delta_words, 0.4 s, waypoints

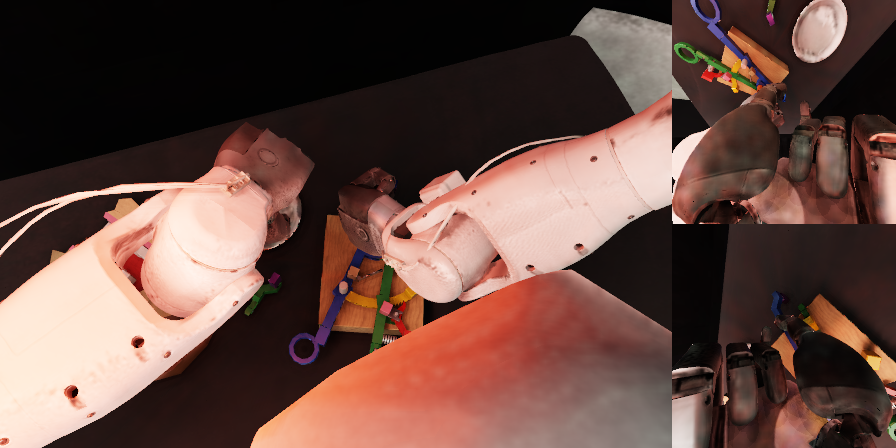R 61 706 317, 19 64 74, 97 1 -25, 14, tips -49 -81 194, -46 -102 194, -28 -77 96, -8 -81 89, 9 -88 81. L -64 585 263, -10 97 20, 14 -19 97, 32, tips -54 72 195, -52 113 196, -29 79 95, -10 81 92, 9 87 82. Camera 801, 0 93 37, 100 0 0

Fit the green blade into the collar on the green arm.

R right 0 tipaway 0 open 2t500500500i500500500m500500500 L left 15 down 12 near 39 tipaway 1 cw 14 tipleft 16 open 2i500500500m500500500
